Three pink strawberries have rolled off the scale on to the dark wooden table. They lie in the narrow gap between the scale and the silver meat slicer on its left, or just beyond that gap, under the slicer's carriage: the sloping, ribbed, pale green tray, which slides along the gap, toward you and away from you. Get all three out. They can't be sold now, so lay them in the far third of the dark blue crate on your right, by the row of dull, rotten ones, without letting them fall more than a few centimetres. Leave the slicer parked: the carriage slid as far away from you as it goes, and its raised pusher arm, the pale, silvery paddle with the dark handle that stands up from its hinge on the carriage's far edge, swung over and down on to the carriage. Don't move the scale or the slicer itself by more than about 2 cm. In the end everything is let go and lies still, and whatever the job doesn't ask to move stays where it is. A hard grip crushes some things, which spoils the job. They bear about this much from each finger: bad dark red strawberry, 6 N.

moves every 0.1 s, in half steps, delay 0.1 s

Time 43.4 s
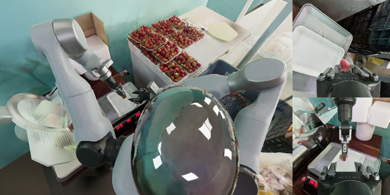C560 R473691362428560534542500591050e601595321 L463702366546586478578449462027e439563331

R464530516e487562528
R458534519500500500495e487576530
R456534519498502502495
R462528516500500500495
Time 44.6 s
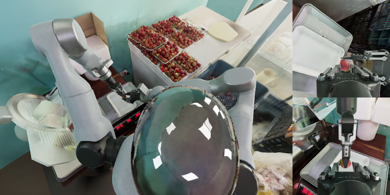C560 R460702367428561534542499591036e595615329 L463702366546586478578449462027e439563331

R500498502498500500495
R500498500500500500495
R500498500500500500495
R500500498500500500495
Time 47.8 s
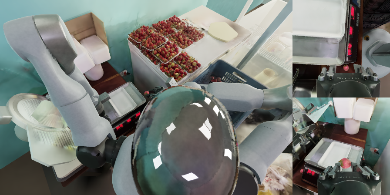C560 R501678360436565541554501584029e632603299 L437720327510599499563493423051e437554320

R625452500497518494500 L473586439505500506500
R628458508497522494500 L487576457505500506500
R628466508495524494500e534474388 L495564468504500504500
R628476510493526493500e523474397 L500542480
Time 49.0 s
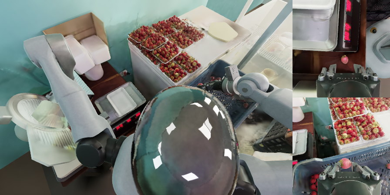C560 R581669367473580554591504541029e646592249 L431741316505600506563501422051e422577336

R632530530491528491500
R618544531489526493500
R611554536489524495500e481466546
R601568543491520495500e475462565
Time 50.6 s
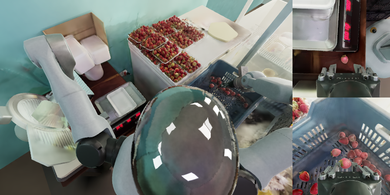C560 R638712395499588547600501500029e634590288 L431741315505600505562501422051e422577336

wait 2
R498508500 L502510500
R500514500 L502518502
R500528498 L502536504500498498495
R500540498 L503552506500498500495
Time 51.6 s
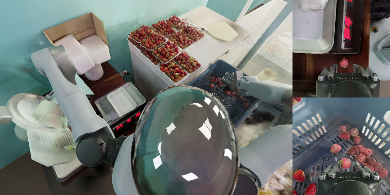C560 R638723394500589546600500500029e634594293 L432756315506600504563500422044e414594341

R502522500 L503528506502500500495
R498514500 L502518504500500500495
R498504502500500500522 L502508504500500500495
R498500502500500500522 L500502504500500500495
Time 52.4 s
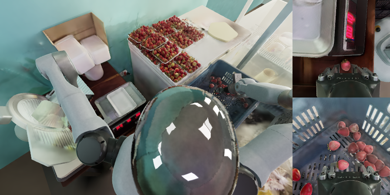C560 R639728394500589546600500500050e634597294 L431761316505600505563501422031e412600343

L504498500500500498495
L500498504500500500495
L500500504500500500495
L500500502500500500495
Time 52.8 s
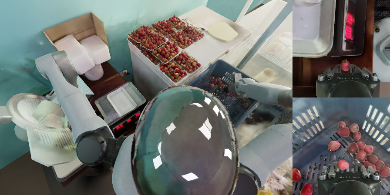C560 R638728394500589546600500500050e634597294 L432761316506600505563500422026e412600343

L500500500500500500495
L500500500500500500495
L500500500500500500509
hold
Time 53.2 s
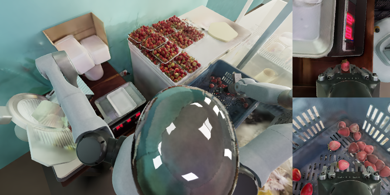C560 R638728394500589546600500500050e634597294 L432761316506600505563500422023e412600343

hold
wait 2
R500486500
R500470502
R500434502
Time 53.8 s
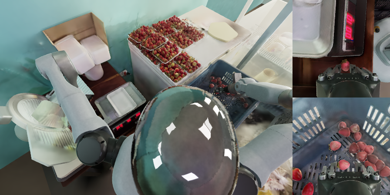C560 R638726394500589546600500500050e634595293 L432761316506600505563500422024e412600343

R500406496
R478388480504496500500
R456386463504490500500
R434392445504488502500
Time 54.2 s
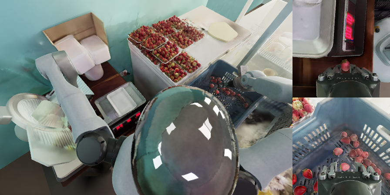C560 R635707392499589546600499502050e634585284 L432761316506600505563500422024e412600343

R427394440506488501500
R419404436506484503500 L498486500
R413408439506484503500e477440416 L498472498
R405420444506482503500e468442431 L500440496
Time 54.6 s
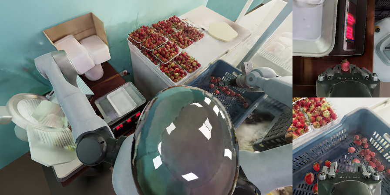C560 R620686380494587549599500512050e633574265 L431759316506600505563500422024e413597342

R400430449508478501500 L499412494
R391446458508474503500 L502390502498500498500
R381456461509472505500e478472462 L507376505494498497500e562350427
R370468468511470507500e478476480 L517378526493498493500e568356408
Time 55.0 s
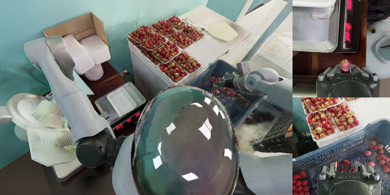C560 R598672371484584552596501528050e629566254 L431741316507600503563498422024e422577335

R364478471511468505500 L525386542491498491500
R360488473511466507500 L540406568493496495500
R356488475513464507500 L550422587496492496500
R358496475511466507500 L563434596493490493500
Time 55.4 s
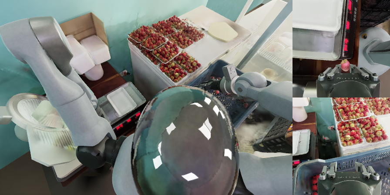C560 R570667366467577554587502549050e626563253 L439719325512599496566489426024e435554319

R358498475509466507500 L559442602491486491500
R361508479509468505500 L558454610486480483500e487510511
R361514483509470505500e489510582 L557462613481474478500e472528535
R361526483505472506500e485518598 L550470611481472478500
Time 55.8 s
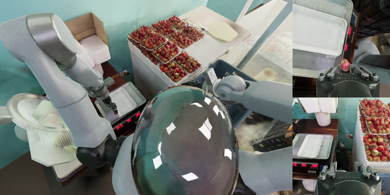C560 R541667363452571551573501568050e623562264 L452708343524596487573473437024e438552317

R362530487505474508500 L544474604481472478500
R364542491505474506500 L533482585484476482500
R367548494505476506500 L524486570488480485500e523532548
R369556500503480506500 L517490546493488491500e540520536
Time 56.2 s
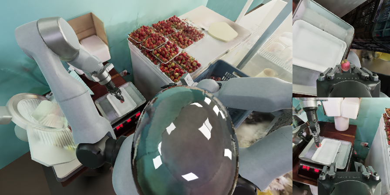C560 R513673360440567544560500580050e616566286 L462703361542589480578454457024e435560327

R369560502503480506500e439562625 L505498530496494496500
R378558503503482506500e448576612 L504498514
R386552502501484506500 L500500504e531502511
R408542502500486504500 Le539500510
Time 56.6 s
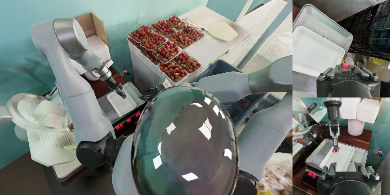C560 R488684361432563537548501587050e604577309 L463702366546586479578450462024e440563331

R426534506502490504500e476570557 L496502498
R452522507502494504500e504570538
R468514501
R487504505 Le519500504
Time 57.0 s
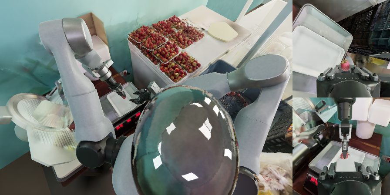C560 R474691361429562533542501591050e599588320 L463702366546586479578450462024e444563333

R494500503e504514504 Le519500504
Re508512501
hold
R502500504
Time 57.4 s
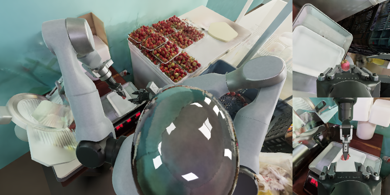C560 R473691361428561533542501591050e599591321 L463702366546586479578450462024e446563333

R502500504
hold
hold
hold
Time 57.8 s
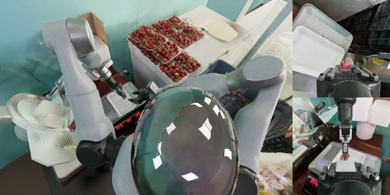C560 R473691361428561533542501591050e599591321 L463702366546586479578450462024e446563333

hold
R494506503
R489510505
R473520509e496546521
R463530512e491566529
R455532513498498500495
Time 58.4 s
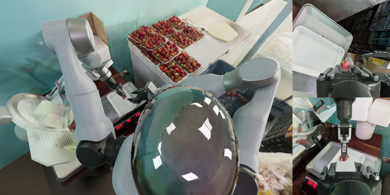C560 R470694363429561534543500590050e598596323 L463702366546586479578450462024e446563333

R455532515500498500495
R461526514500500500495e486564522
R469526509500500500495e500572516
R477514507498500502495
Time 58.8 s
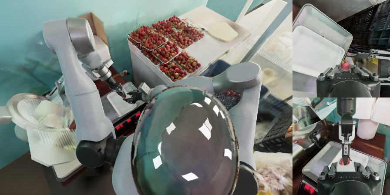C560 R463700366429562533542500591045e594607328 L463702366546586479578450462024e446563333

R487508505498500502495
R490502499500500500495e504526502
R494502497500498500495e506522501
R496498496498500502495
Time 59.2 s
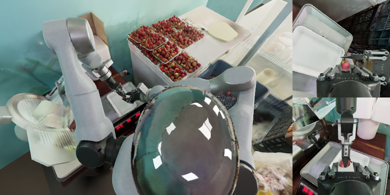C560 R460702367429562533542500591039e594613329 L463702366546586479578450462024e446563333

R500498500500500500495
R498498500500500500495
R498498500500500500495
R498498498500500500495
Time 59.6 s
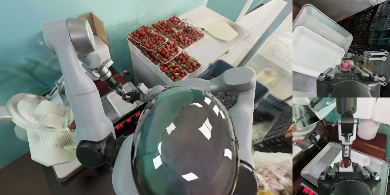C560 R460702367428562533542500591033e594614329 L463702366546586479578450462024e446563333

R498498498500500500495
R500500500500500500495
R500500502500500500495
R500500500500500500495
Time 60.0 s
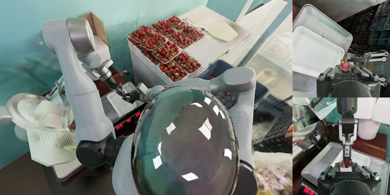C560 R460702367428562533542501591028e594614329 L463702366546586479578450462024e446563333

R500500502500500500495
R500500502500500500509
hold
L500500500500500500528
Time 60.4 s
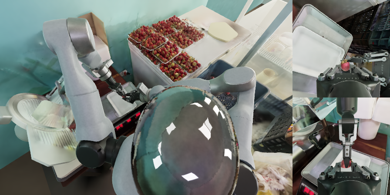C560 R460702367428562533542501591027e594614329 L463702366546586479578450462024e446563333

L500500500500500500528
L500502500500500500519
L500500500500500500505
hold
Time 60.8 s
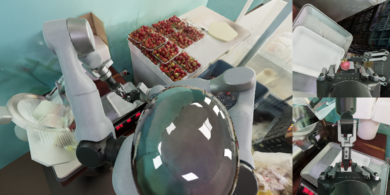C560 R460702367428562533542500591027e594614329 L463702366546586479578450462051e446563333

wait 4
L496490502
L490482505
Re512524499 L477458513
Re516530498 L468438518
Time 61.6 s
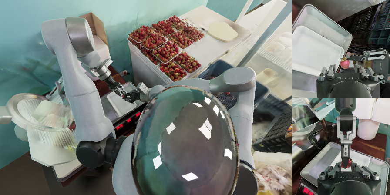C560 R460702367428562533542500591027e595614329 L462699366546586478578449462051e446562332

R511490495 L461426526e505474473
R521480492 L459424527e505478475
R548460481 L464436524
R567444471e584482457 L472446519
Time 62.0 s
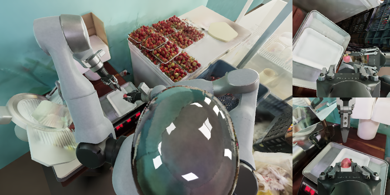C560 R463699366428562533542501591027e600615327 L454685369546586478577449462051e446558327

R593432470500504498500e604476438 L481464512
R608428472500508498500 L489478511
R621430485500514498500 L496490504
R626436490500516496500 L498496502
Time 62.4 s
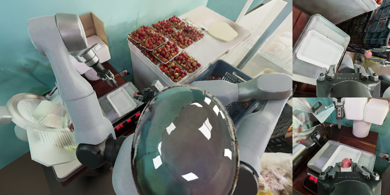C560 R483686361431563536547501588027e619608314 L451679371546586479578450462051e445556325

R626440494499516494500
R626442496499518494500
R631448498499520494500
R633454498497520492500e559474373
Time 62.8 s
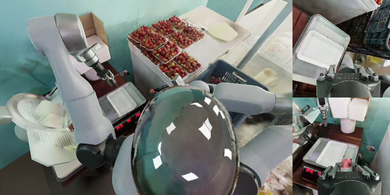C560 R509674360438566543558501582027e636601292 L451679371546586479578450462051e445556325

R635462499495522492500e546478372
R637468501497524492500
R639480499495524492500
R639488499493526495500
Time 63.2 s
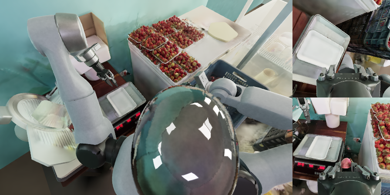C560 R536667359449570549570501571027e646598267 L451678372546586479578450462051e445556325

R643496501491528495500e515508396
R645502502491530493500e493464402
R649508502491530491500
R651512502491530491500
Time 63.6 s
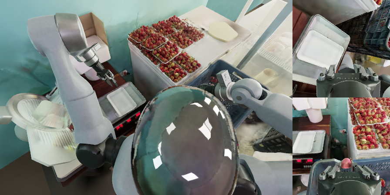C560 R564667359461575553582503556027e648597247 L451678372546586479578450462051e445556325

R653514499489532491500e475450438
R651514498489532491500e471446453
R647520502489530491500
R641528505489528491500
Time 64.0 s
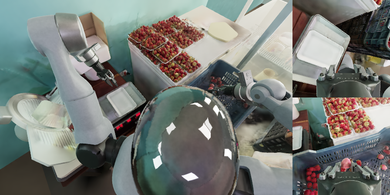C560 R594669359476580555593503537027e643588235 L451678372546586479578450462051e445556325

R630542514489526493500e486468516
R623552519489524493500e484458538
R613568524487520493500
R604578531487518495500
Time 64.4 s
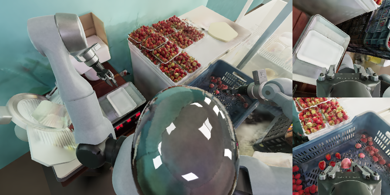C560 R619676363488584553598502519027e640582239 L451678372546586479578450462051e445556325

R591592542490516497500e495488599
R584602551492514497500e491490618
R580612548489512495500
R576614548490512497500
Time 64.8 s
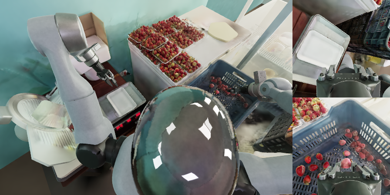C560 R637693373495586551600501507027e640581257 L451678372546586479578450462051e445556325

R559608542492510499500
R548602533492506497500
R526592515494502499500e497542567
R513580505
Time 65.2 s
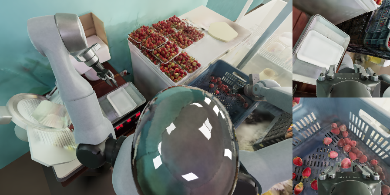C560 R648713382499588548600501501027e640589275 L451678372546586479578450462051e445556325

R503568494
R497558492
R495540494
R495528492
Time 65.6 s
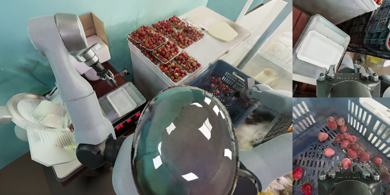C560 R650724383499588548600501500027e640594281 L451678372546586479578450462051e445556325

R497518494496500498524
R495512494496500498524
R495510494496498500517
R495510492496498500505
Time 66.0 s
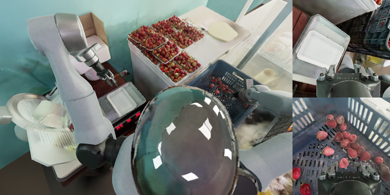C560 R650725383500588548600500500048e640595282 L451678372546586479578450462051e445556325

R497510492
R495510492
R497508494
R500504496
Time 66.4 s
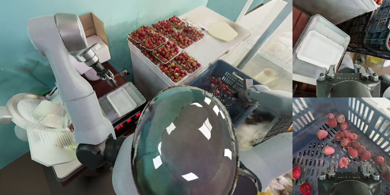C560 R649726383500588547600500500050e640596283 L451678372546586479578450462051e445556325

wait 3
R500502498
R500502496
R500488498
R500474500
R502440502
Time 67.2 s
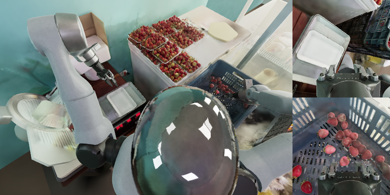C560 R649725382499589546600500501050e640595281 L451678372546586479578450462051e445556325

R502416496
R500392486
R499382474
R501378468
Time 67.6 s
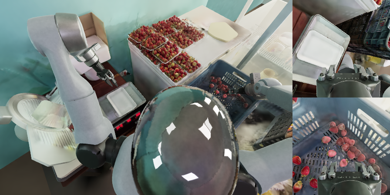C560 R649707380500589545600500501050e639586273 L451678372546586479578450462051e445556325

R498378464
R498390466e469434439
R499402470e461432454
R504434477
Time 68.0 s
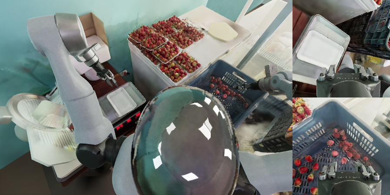C560 R649684373499589546600501501050e636575259 L451678372546586479578450462051e445556325

R502458486
R499484490e476472501
R500494498e479476510
R504500498
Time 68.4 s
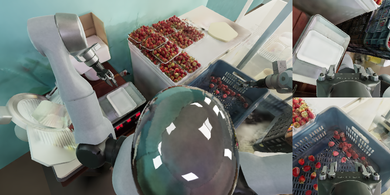C560 R649677370499589546600501501050e632569256 L451678372546586479578450462051e445556325

hold
hold
hold
hold
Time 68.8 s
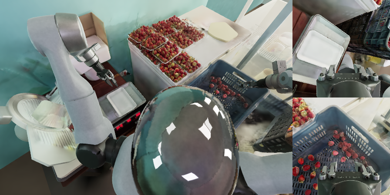C560 R649677370499589546600500501050e631568256 L451678372546586479578450462051e445556325

hold
hold
hold
hold
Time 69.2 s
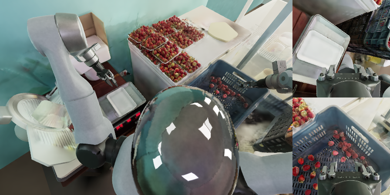C560 R649677370499589546600500501050e630568256 L451678372546586479578450462051e445556325

hold
hold
hold
hold
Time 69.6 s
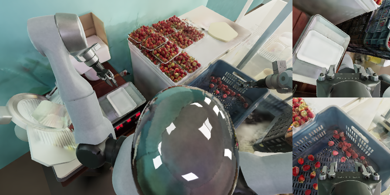C560 R649677370499589546600500501050e630568256 L451678372546586479578450462051e445556325

done
